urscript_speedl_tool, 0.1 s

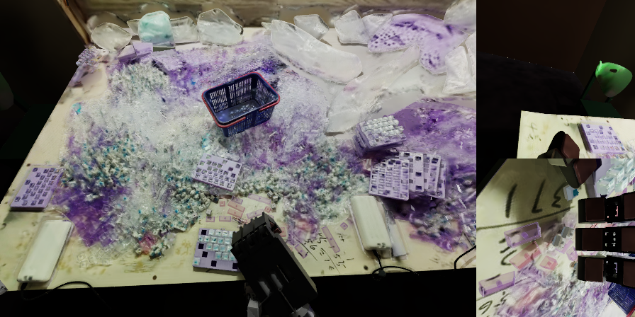R 47 596 88, -81 52 25, 20 -15 97, 26, tips -22 93 159, -34 117 146, -40 138 124, -38 157 98. L -502 393 43, -6 83 55, 78 38 -50, 122, tips -34 -91 164, 70 -223 214, 64 -250 188, 61 -267 155. Camera 619, 1 85 53, 100 -2 0

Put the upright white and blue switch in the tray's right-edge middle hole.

speedl(in_tool([-0.007, -0.001, 0.005, 0.00, 0.00, 0.00]), a=5) # right
rq_move(200) # right
set_thumb([0.000, 0.000, 0.000]) # right
set_index([0.000, 0.000, 0.000]) # right
set_middle([0.000, 0.000, 0.000]) # right
set_ring([0.000, 0.000, 0.000]) # right
speedl(in_tool([0.000, 0.000, 0.000, 0.00, 0.00, 0.00]), a=5) # left
rq_move(0) # left
set_thumb([0.000, 0.000, 0.000]) # left
set_index([0.000, 0.000, 0.000]) # left
set_middle([0.000, 0.000, 0.000]) # left
set_ring([0.000, 0.000, 0.000]) # left
